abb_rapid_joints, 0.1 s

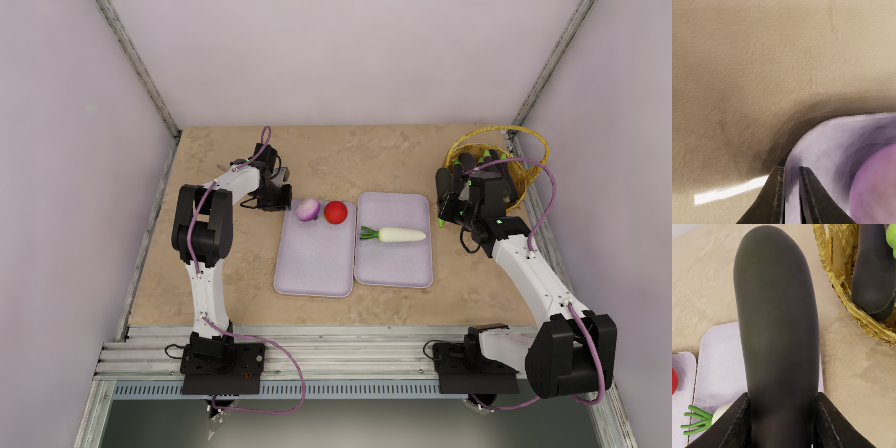R joints 7 68 47 -23 -5 24, 344 -248 175, 71 17 -68, -11 -93 -35, 31. L joints -11 122 86 -41 15 -10, 434 180 19, 17 -29 -94, -7 -96 28, 11. Camera -158 18 954, 49 1 -87, 0 -100 -1
T_ROB_R: MoveAbsJ [7.0,67.5,47.5,-22.9,-5.0,23.8], vmax, fine, tool0;
T_ROB_R: g_MoveTo 31.1;
T_ROB_L: MoveAbsJ [-11.2,122.4,86.4,-40.6,15.3,-9.7], vmax, fine, tool0;
T_ROB_L: g_MoveTo 10.8;

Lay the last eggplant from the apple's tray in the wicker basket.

T_ROB_R: MoveAbsJ [-6.4,80.9,60.3,-27.1,-15.0,28.0], vmax, fine, tool0;
T_ROB_R: g_MoveTo 0.0;
T_ROB_L: MoveAbsJ [-11.5,123.4,85.5,-41.1,13.3,-9.5], vmax, fine, tool0;
T_ROB_L: g_MoveTo 0.0;
